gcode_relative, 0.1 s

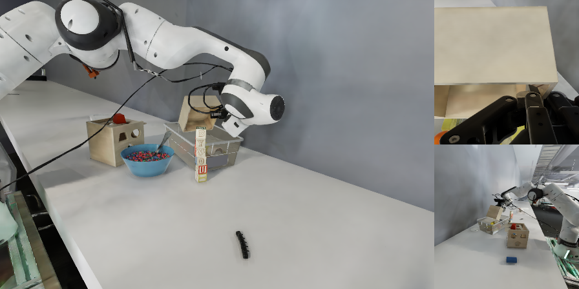R 712 -87 171, 23 94 -26, 97 -24 0, 5. Camera 55 -740 356, 68 66 -32, 71 -71 6

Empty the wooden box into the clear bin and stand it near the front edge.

G91 G1 X0.0 Y0.0 Z0.0 A0.0 B0.0 C0.0 S0.0
